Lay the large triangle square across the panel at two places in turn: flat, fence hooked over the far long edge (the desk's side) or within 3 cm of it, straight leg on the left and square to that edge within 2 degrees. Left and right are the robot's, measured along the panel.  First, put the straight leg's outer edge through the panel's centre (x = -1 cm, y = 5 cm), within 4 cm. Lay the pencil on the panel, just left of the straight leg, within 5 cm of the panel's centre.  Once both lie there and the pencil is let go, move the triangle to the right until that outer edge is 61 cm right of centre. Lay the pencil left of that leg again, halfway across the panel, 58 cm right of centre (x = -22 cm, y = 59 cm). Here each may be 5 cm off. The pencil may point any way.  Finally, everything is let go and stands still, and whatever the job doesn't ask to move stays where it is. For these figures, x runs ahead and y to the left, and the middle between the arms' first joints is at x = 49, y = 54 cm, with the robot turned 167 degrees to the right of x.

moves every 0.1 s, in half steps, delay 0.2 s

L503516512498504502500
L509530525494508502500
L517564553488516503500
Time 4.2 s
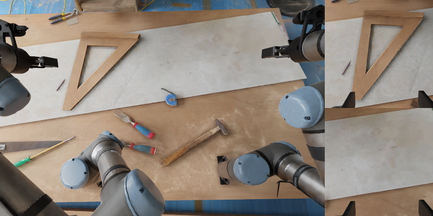C571 R599633346499588548600500502088 L394635339499588547600500502088

L526592578482524505500
L532622600478530507500
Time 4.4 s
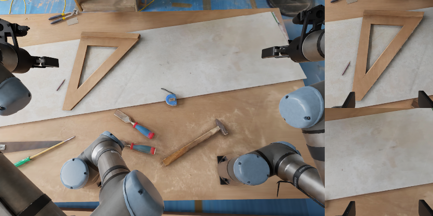C571 R599633346499588548600500502088 L394637340499589546600501500088

L540642616473536509500
L543656627471540508500
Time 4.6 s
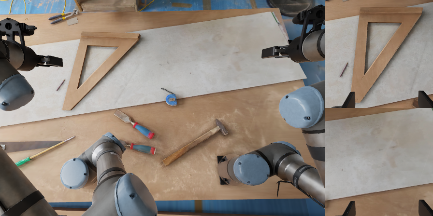C571 R599633346499588548600500502088 L396643345501591542600501495088

L547662633469542510500
L548666635469542510500
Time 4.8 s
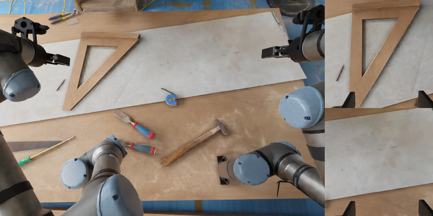C571 R599633346499588548600500502088 L398652353502593537599503487088

L548668637469542510500
L548666639469542510500
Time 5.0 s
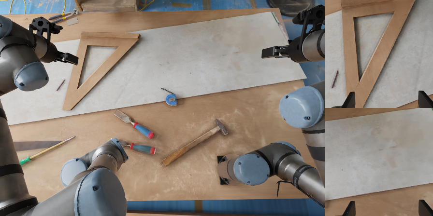C571 R599633346499588548600500502088 L401662360503595530598503478088

L548666639469542510500
L548666639469544510500
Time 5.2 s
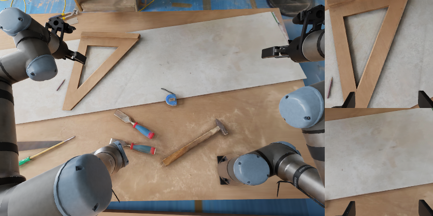C571 R599633346499588548600500502088 L403672369504597524595504470088

L548668639469544510500
L546668639471540508500
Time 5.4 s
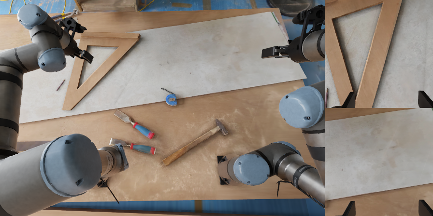C571 R599633346499588548600500502088 L406682377504598517592503461088

L546668639473538509500
L545660631480530507500
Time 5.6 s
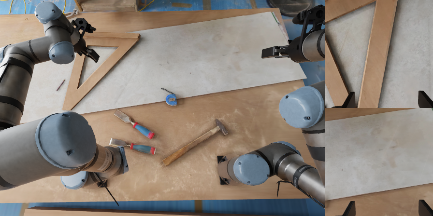C571 R599633346499588548600500502088 L409691385503599510588502453088

L543652625484524505500
L536626602490516503500
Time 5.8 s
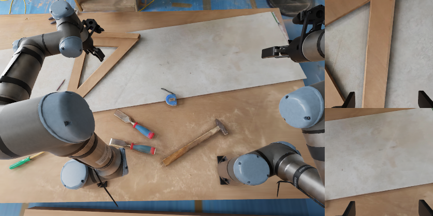C571 R599633346499588548600500502088 L411701394502600505584501446088

L529602584494510502500
L519568557496506502500
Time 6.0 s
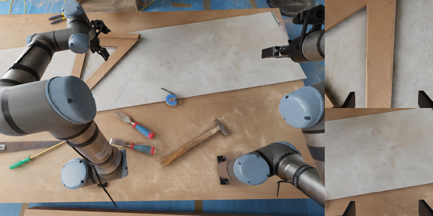C571 R599633346499588548600500502088 L414710401501600502582500443088

L512542535
L507524520
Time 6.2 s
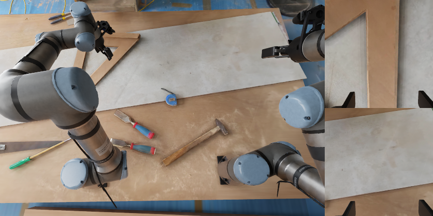C571 R599633346499588548600500502088 L415716405501600500581500441088

L503512510
L502506506
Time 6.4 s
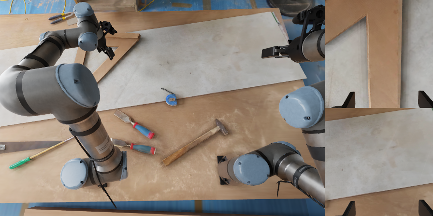C571 R599633346499588548600500502088 L416718407500600500580500441088

L502502504
hold
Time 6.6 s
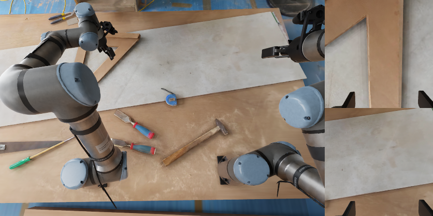C571 R599633346499588548600500502088 L416719408500600500580500440088

hold
hold
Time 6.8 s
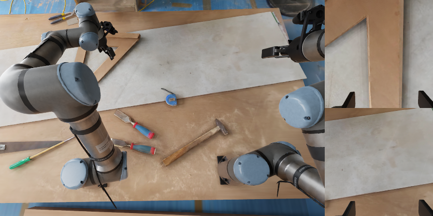C571 R599633346499588548600500502088 L416719408500600500580500440088

hold
hold
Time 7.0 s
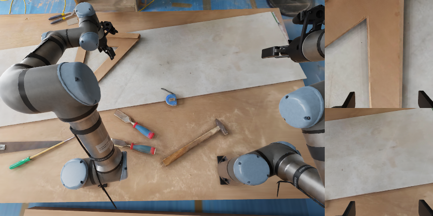C571 R599633346499588548600500502088 L416719408500600500580500440088

L500520498
L500538498
L500566498
L500586496
L500584496
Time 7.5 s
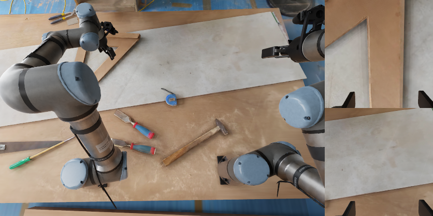C571 R599633346499588548600500502088 L416721408500600500580500440088

L500574496
L500562496
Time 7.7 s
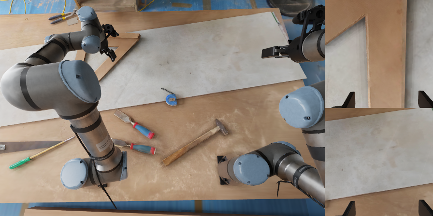C571 R599633346499588548600500502088 L416726408500600500580500440088

L500552496
L500538496
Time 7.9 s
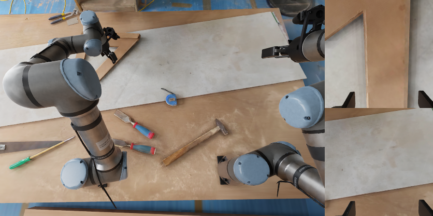C571 R599633346499588548600500502088 L416731408500600500580500440088

L500526498
L500516498
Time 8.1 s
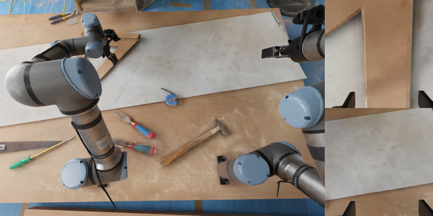C571 R599633346499588548600500502088 L416733408500600500580500440088

L500508498
L500504498
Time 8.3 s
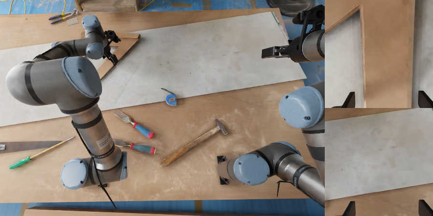C571 R599633346499588548600500502088 L416735408500600500580500440088

L500504498
hold
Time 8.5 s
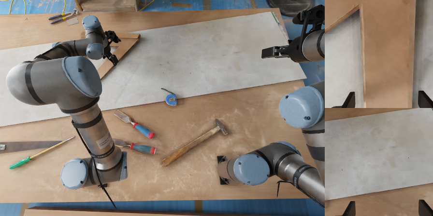C571 R599633346499588548600500502088 L416735408500600500580500440088

hold
hold
hold
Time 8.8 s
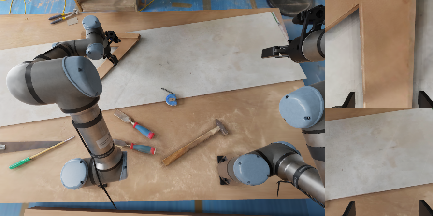C571 R599633346499588548600500502088 L416735408500600500580500440088

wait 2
L500498500502498500460
L500498500502498500460
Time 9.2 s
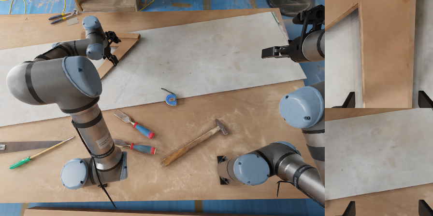C571 R599633346499588548600500502088 L416735408500600500580500440088

L500500500502498500460
hold
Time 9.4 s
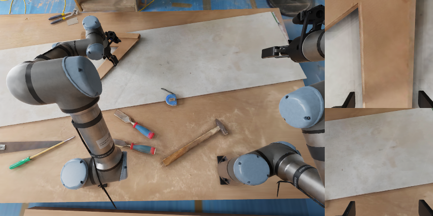C571 R599633346499588548600500502088 L416736408500600500580500441088

L500498500500500500460
L500498500500500500460
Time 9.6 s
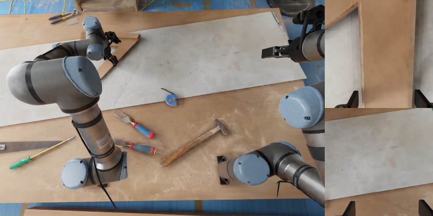C571 R599633346499588548600500502088 L416736408500600500581500441067

L500498500500500500460
L500498500500500500460
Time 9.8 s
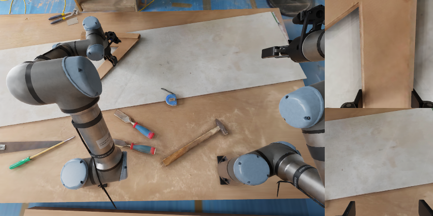C571 R599633346499588548600500502088 L416736408500600500581500441067

L500480500
L500462502
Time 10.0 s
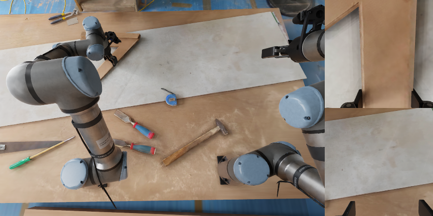C571 R599633346499588548600500502088 L417736407500600500581500441067

L512434509
L523410517500496500490
L560418535500492500490
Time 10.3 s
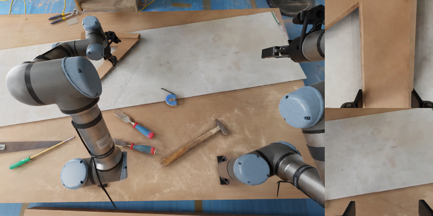C571 R599633346499588548600500502088 L417733407500600500581500441067

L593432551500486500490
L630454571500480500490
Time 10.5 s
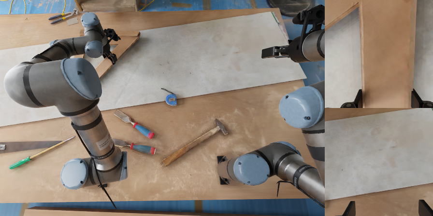C571 R599633346499588548600500502088 L418728408500600500581500442067

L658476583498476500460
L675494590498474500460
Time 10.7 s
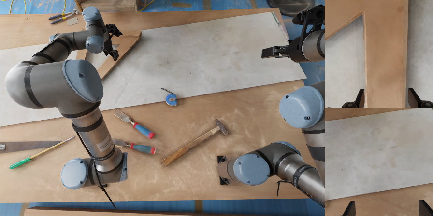C571 R599633346499588548600500502088 L424723412500600500583500445060

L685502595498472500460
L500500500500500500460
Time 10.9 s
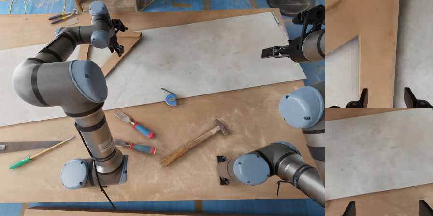C571 R599633346499588548600500502088 L434722417500600500586500449051

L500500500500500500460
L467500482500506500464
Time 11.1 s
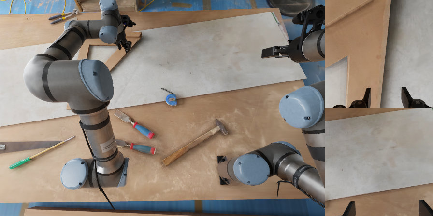C571 R599633346499588548600500502088 L443721422500600500589500454037

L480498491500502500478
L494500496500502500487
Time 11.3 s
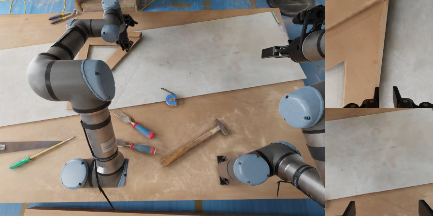C571 R599633346499588548600500502088 L440722421500600500588500452013

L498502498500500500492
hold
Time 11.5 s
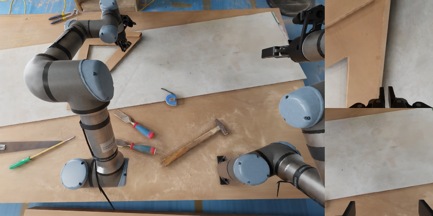C571 R599633346499588548600500502088 L439721420500600500588500452004

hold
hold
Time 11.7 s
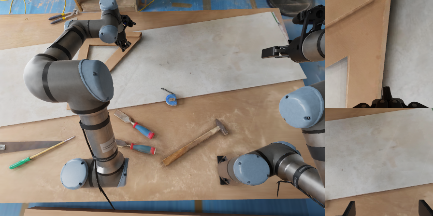C571 R599633346499588548600500502088 L439721420500600500588500452000

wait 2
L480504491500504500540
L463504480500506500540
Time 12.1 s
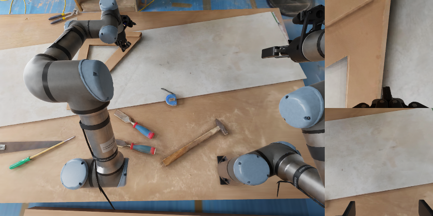C571 R599633346499588548600500502088 L439721420500600500588500452001

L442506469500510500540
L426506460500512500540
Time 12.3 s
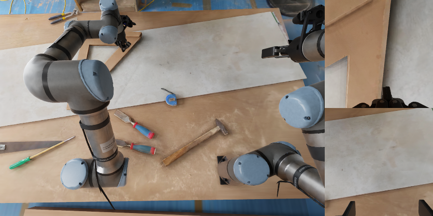C571 R599633346499588548600500502088 L438722420500600500587500451001

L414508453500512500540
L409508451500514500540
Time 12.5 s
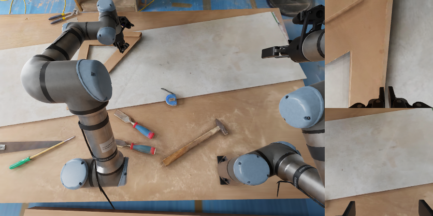C571 R599633346499588548600500502088 L434722418500600500586500449023

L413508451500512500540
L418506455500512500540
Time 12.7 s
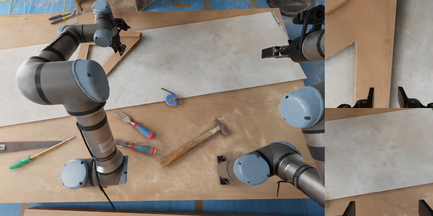C571 R599633346499588548600500502088 L429723415500600500585500447041

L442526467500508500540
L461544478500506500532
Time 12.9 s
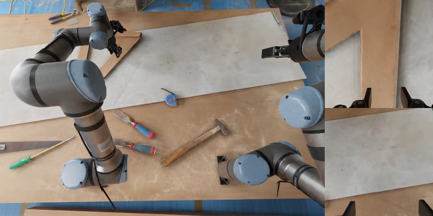C571 R599633346499588548600500502088 L424723412500600500583500445056

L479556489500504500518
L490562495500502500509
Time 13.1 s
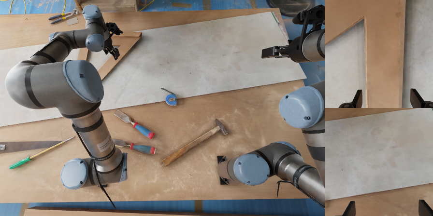C571 R599633346499588548600500502088 L420725410500600500582500443079

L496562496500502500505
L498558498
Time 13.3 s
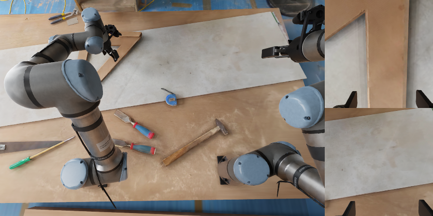C571 R599633346499588548600500502088 L419728409500600500582500443087

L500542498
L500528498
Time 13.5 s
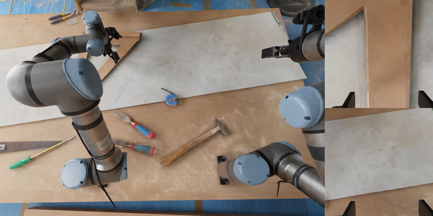C571 R599633346499588548600500502088 L419732409500600500582500443088

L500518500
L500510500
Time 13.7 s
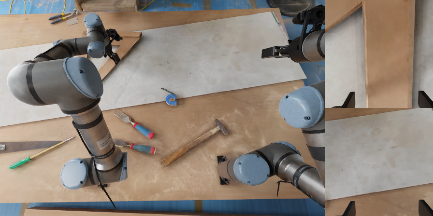C571 R599633346499588548600500502088 L419734409500600501582500442088

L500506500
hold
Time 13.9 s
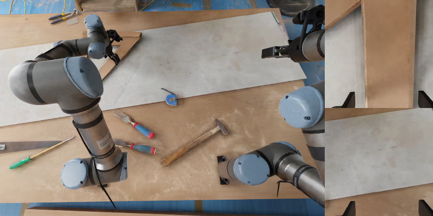C571 R599633346499588548600500502088 L419735409500600500582500442088

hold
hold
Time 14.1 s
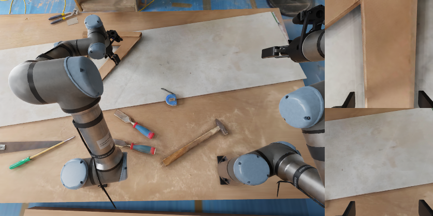C571 R599633346499588548600500502088 L419735409500600500582500442088

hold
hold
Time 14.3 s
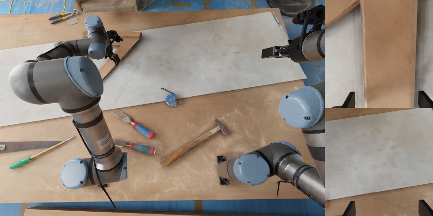C571 R599633346499588548600500502088 L419735409500600500582500442088

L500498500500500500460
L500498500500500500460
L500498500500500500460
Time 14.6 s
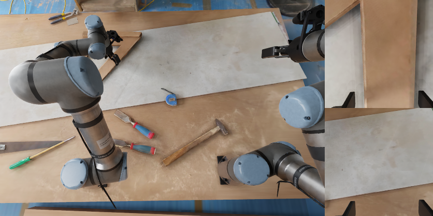C571 R599633346499588548600500502088 L419736409500600500582500442088

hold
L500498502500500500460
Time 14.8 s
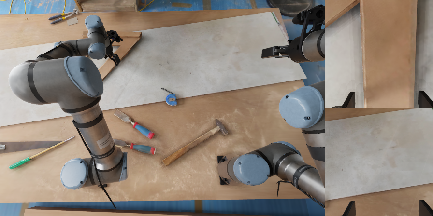C571 R599633346499588548600500502088 L419736409500600500582500442080

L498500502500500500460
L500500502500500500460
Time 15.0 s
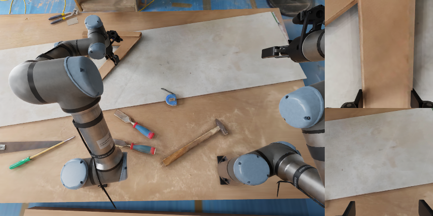C571 R599633346499588548600500502088 L419736409501600500582499442066

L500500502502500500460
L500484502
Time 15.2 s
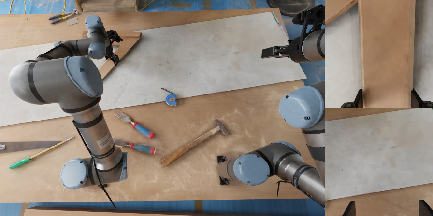C571 R599633346499588548600500502088 L419735409501600500582499442066

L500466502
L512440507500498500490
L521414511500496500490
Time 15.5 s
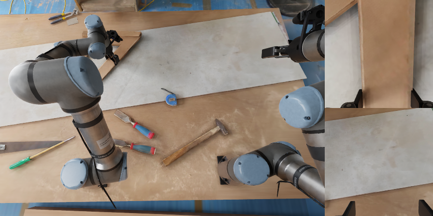C571 R599633346499588548600500502088 L419735409501600500582500442066

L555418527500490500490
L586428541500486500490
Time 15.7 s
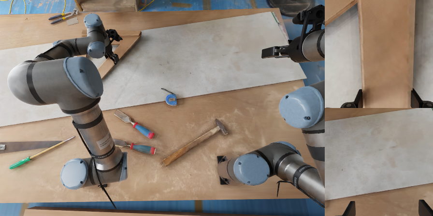C571 R599633346499588548600500502088 L419731409501600500582500443066

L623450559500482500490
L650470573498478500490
